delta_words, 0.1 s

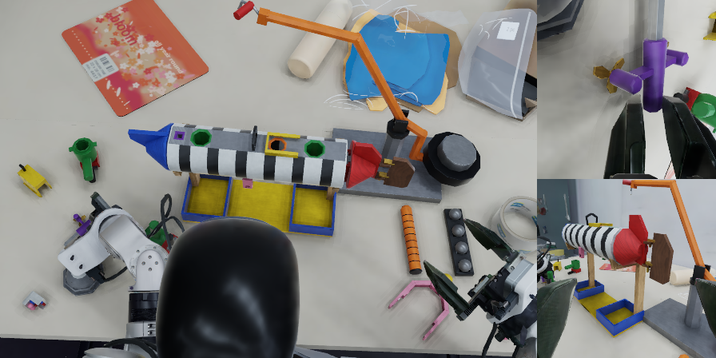R 238 702 302, -68 -21 70, 72 0 70, 81. L -288 872 427, -48 70 53, -53 -71 46, 13. Camera 893, 0 87 50, 100 0 0

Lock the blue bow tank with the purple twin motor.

R right 0 tipaway 0 open 1 L left 1 up 12 tipaway 0 close 6
